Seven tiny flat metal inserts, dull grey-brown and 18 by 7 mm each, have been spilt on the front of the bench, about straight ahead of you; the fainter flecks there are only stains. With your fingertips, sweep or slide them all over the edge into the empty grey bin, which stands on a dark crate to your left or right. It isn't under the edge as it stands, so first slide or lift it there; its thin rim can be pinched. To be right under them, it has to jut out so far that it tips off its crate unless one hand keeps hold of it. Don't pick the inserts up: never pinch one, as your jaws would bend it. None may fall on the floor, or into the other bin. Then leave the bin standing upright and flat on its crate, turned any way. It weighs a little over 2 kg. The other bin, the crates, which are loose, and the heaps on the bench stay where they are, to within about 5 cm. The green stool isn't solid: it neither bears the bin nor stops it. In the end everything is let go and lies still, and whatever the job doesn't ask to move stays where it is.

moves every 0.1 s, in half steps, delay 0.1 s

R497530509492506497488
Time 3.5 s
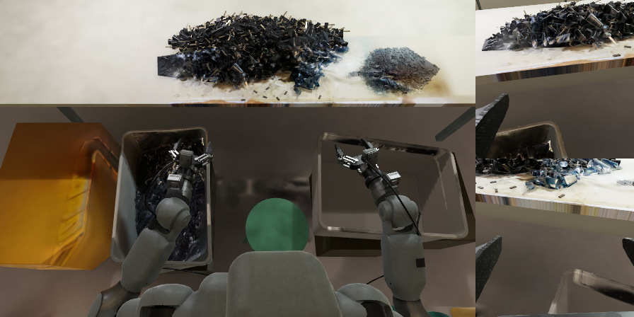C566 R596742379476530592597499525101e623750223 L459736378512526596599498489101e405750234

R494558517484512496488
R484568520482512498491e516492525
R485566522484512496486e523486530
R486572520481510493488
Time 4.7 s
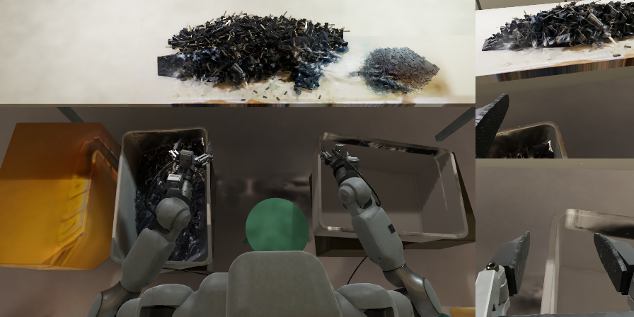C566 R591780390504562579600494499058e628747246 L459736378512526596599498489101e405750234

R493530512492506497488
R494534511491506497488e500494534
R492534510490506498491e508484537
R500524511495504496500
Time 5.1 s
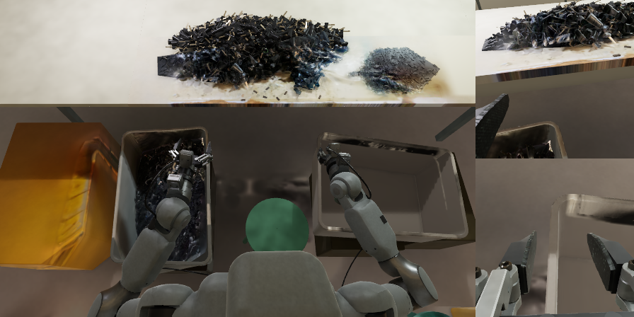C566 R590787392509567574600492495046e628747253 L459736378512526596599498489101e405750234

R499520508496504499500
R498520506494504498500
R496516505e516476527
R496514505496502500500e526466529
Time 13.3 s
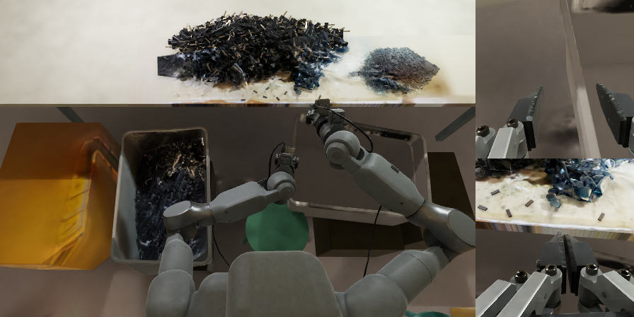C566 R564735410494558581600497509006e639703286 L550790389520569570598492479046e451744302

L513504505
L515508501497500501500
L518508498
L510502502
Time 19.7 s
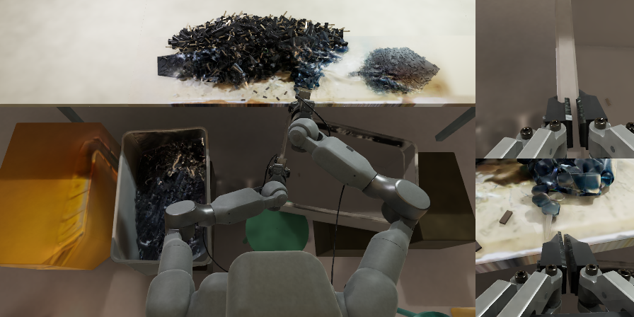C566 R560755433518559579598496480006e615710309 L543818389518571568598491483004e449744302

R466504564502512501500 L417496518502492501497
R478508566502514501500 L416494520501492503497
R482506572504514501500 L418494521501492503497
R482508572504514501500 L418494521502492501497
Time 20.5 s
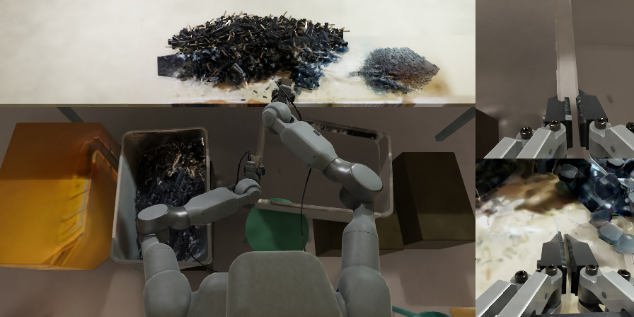C566 R549762451528558577595496469006e588713320 L516819392514571569599491489005e429741297

R501506503 L414488524504494501496e452494474
R503506499 L416486525504492501496e457494473
R503506499 L423486523504492501496
R503506499 L437486521504494501496
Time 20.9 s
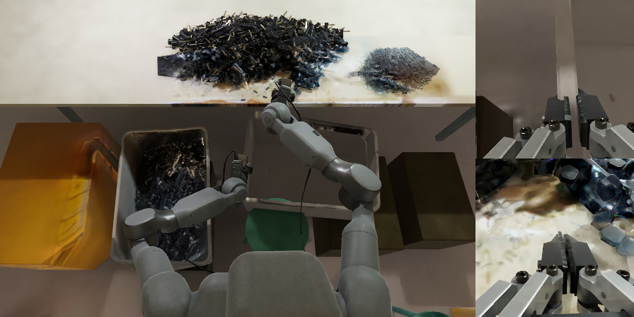C566 R549762452528557577595496469005e588713320 L502819393512571569599492491005e421739293

R503506499 L445484522504494501496
R503504499 L454484521504494500496
R503506499 L460484522504496500496
R503506499 L467482520
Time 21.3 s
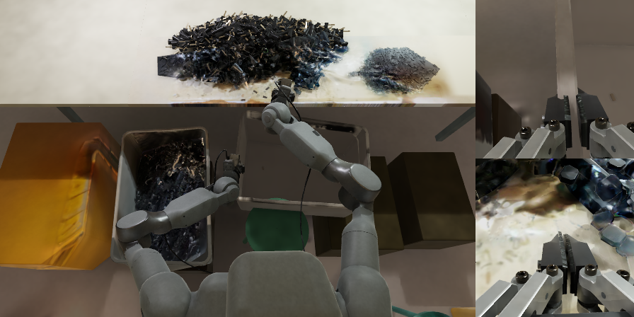C566 R549762452528557577595496469005e588713320 L494819394511571569599492493005e416738291

R503504499 L472482519504496501496
R503504499 L473480520
R503506499 L473480520
R503506499 L471480521
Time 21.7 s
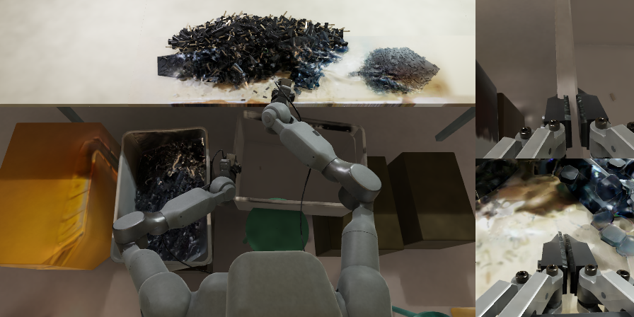C566 R549762452528557577595496469005e588713320 L491820394511572569599492493005e414737290

R503506499 L473480522504496500496
R503506499 L477480521504496500496
R503504499 L482480521506496502496
R503506499 L486480520506496502496
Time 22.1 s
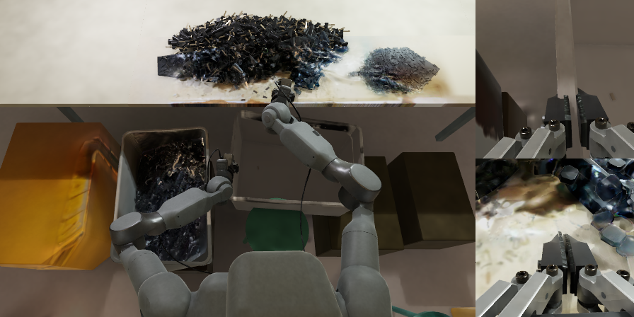C566 R549762452528557577595496469005e588713320 L488820394511572569599491493005e413736289

R503506499 L488480521506498502496
R503504499 L488480521
R503506499 L488480521
R503506499 L488480521
R503504499 L489482519
R503506499 L490486516
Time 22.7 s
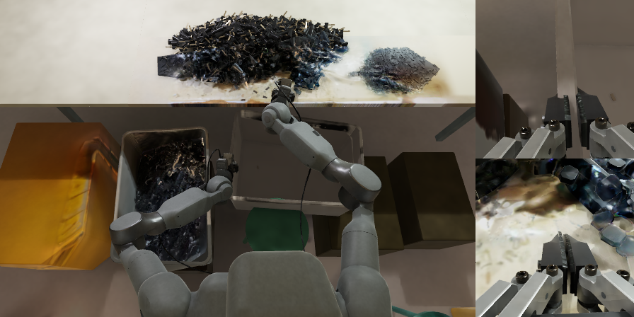C566 R549762452528557577595496469005e588713320 L488819395510571569599492493005e413736289

R503506499 L492490510
R503506499 L496496505
R503506499 L499496502
R503504499
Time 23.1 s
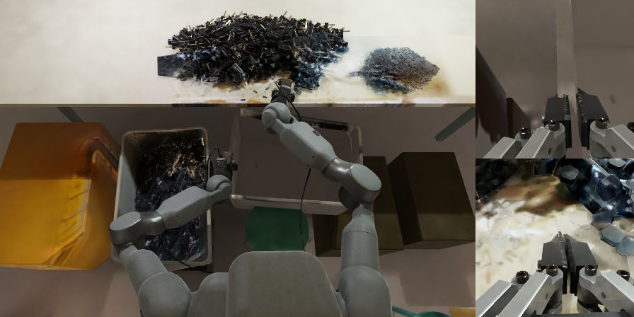C566 R549762452528557577595496469005e588713320 L486817396509570570600493494005e412736289

R503504499
R503506499
R503506499
R499504487
R496504477
R489506460
R483506449
R477504442
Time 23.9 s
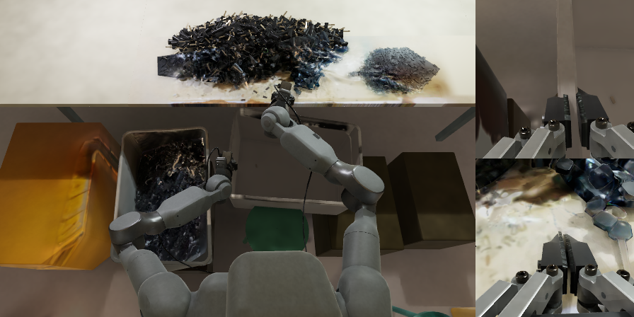C566 R549762447529557577595496468005e591715319 L486817396509570571600493494005e412736289

R475506442
R475506442
R477506440
R481486459
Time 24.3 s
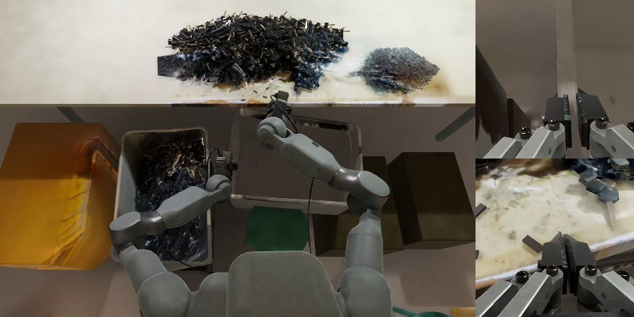C566 R545762436529557577595496468005e595717317 L486817396509570571600493494005e412736289

R489468479
R486468520499488502500
R486468556504478501500
R493478570504476501500e506488502
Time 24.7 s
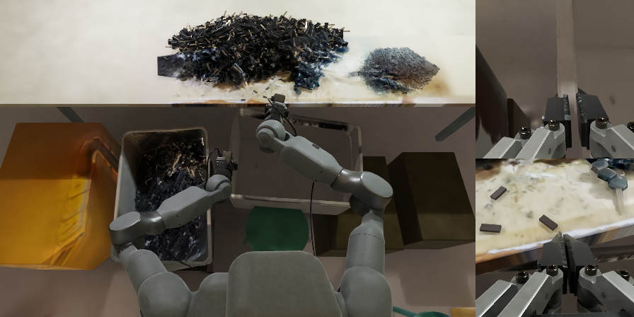C566 R540761434522559578597496475005e597716316 L486817396509570571600493494005e412736289

R497484571504476500500e503488503
R502504546504488501500
R510522519
R500516494
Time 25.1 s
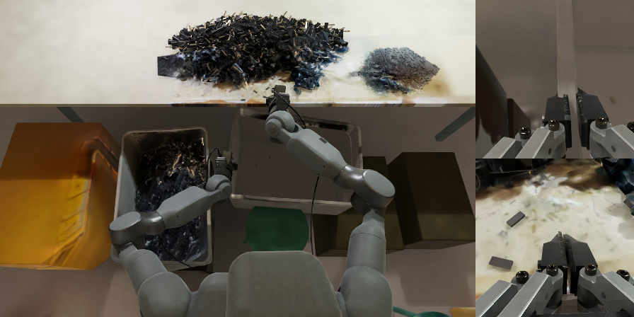C566 R539761444512558581599497488005e597715316 L486817396509570571600493494005e412736289

R497506480
R495506462
R493504455
R493506450
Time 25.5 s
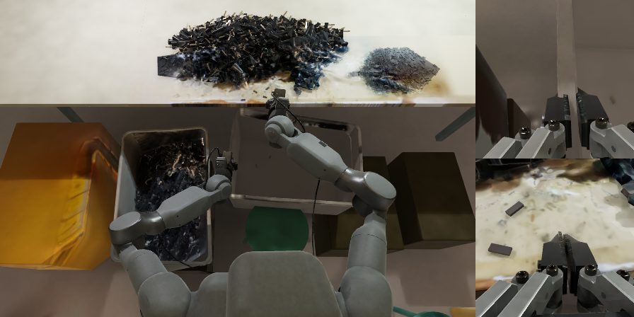C566 R539762440512557581599497487005e599717315 L486817396509570571600493494005e412736289

R493506450
R493486466e514514486
R494466481e507506494
R477468517499494502500
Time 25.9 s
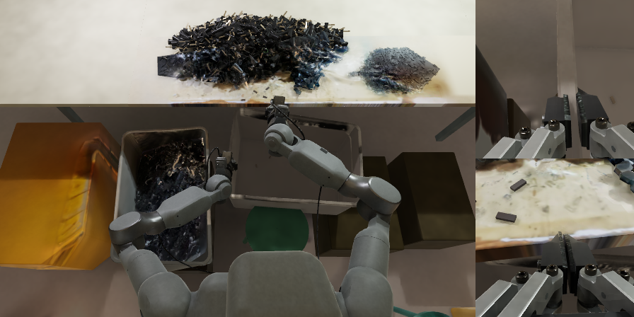C566 R538762432512558580599496488005e602719313 L486817396509570571600493494005e412736289

R460472549504490501500
R464480551504492501500
R468484552503494499500
R461482558503492499500
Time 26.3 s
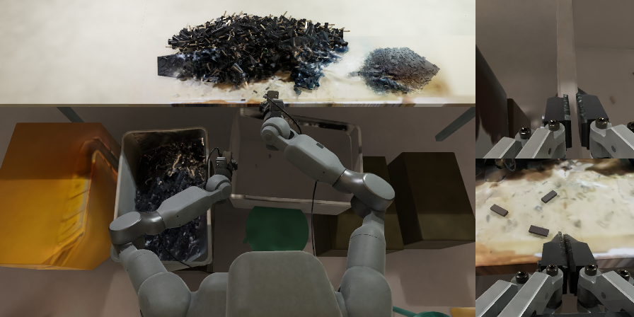C566 R530761438506559581600497495005e597717316 L486817396509570571600493494005e412736289

R464480553504494501500
R493502531
R505522515
R504518495
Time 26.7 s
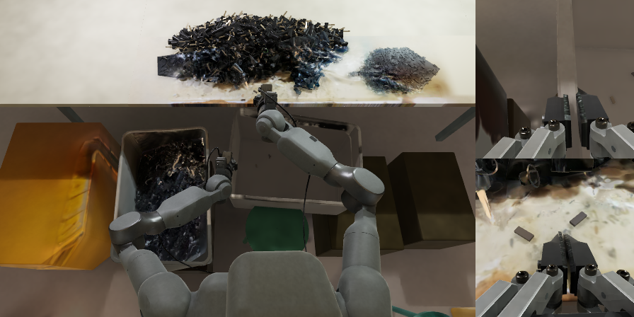C566 R524761445503558581600497498005e591716318 L486817396509570571600493494005e412736289

R501506481
R501506462
R502506449
R499506444
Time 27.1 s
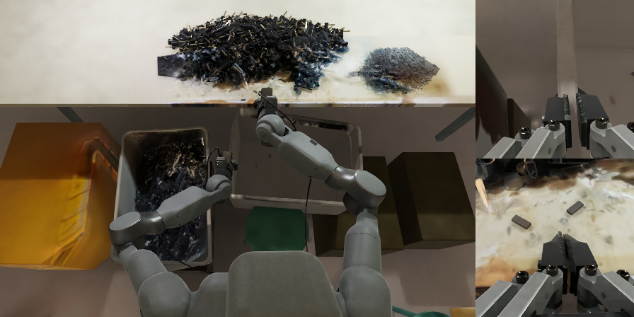C566 R525762441504557582600497498005e593718317 L486817396509570571600493494005e412736289

R497506444
R495486462
R497468480
R504468523
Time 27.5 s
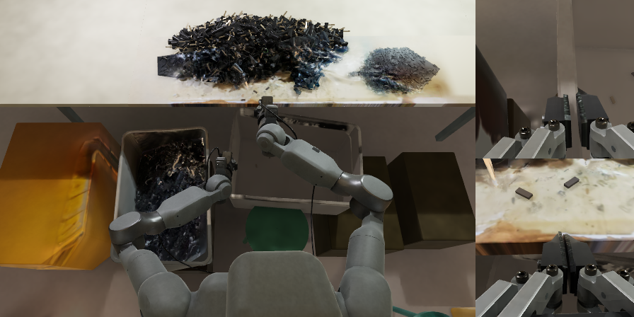C566 R524762432503558581600497498005e597719315 L486817396509570571600493494005e412736289

R514470565
R520478563
R521482563
R516482572503504499500
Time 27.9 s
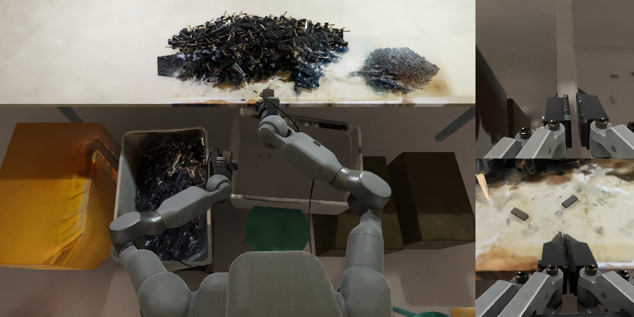C566 R526761440502559581600497499005e595717317 L486817396509570571600493494005e412736289

R518480562
R521482563
R522484572
R520482561
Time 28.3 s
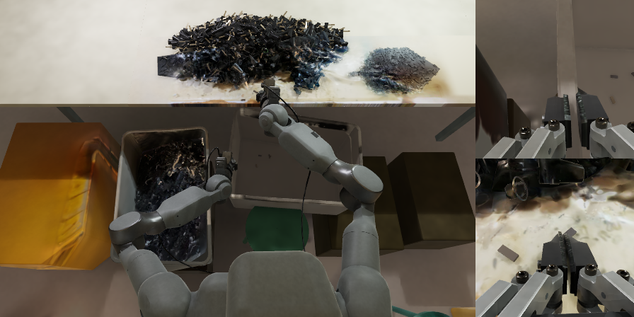C566 R527761452503559581600497498005e588714320 L486817396509570571600493494005e412736289

R518502532
R508524512
R502518494
R501506481
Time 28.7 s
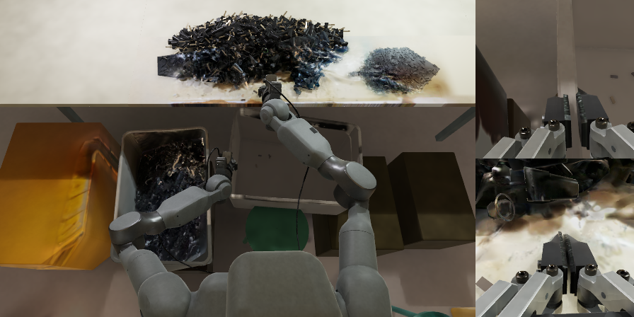C566 R529762457504558582600497497005e585713321 L486817396509570571600493494005e412736289

R501506464
R500506455
R496506452
R495506451
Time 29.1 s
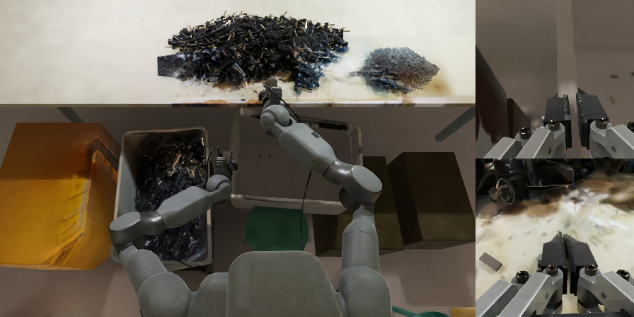C566 R530762451505557582600496496005e589715319 L486817396509570571600493494005e412736289

R495506451
R495506451
R495504451
R496506452
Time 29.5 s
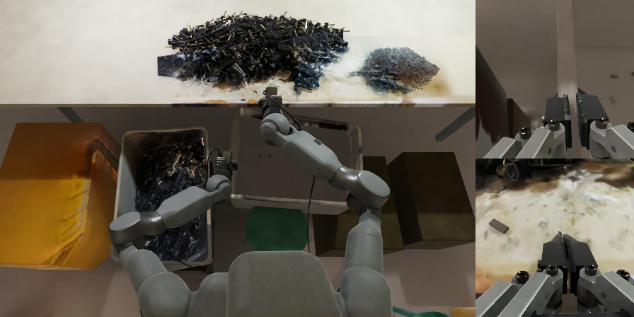C566 R529762442505557582600496496005e595717316 L486817396509570571600493494005e412736289

R496506452
R496506454
R497506469
R496486464
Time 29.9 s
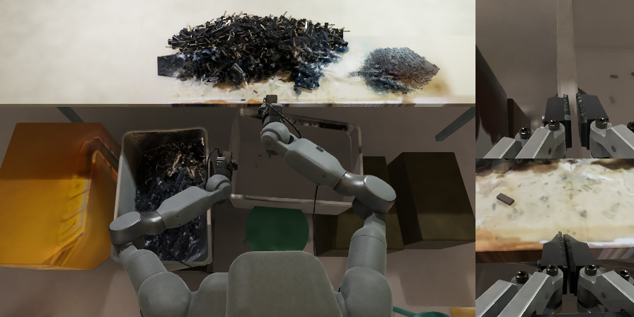C566 R529762434505557582600497497005e600719314 L486817396509570571600493494005e412736289

R498468452
R497466469
R496468494
R502480505
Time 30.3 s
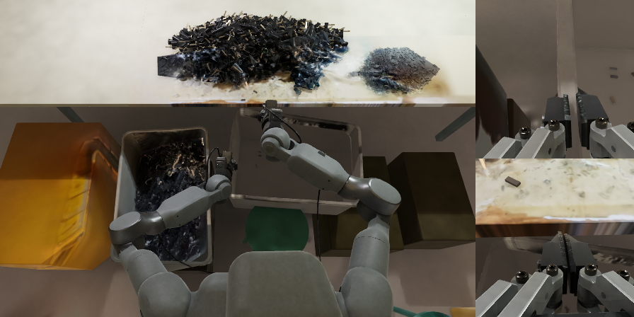C566 R528761427504559581600496497005e603719312 L486817396509570571600493494005e412736289

R504482506
R504482506
R504482508
R504486506
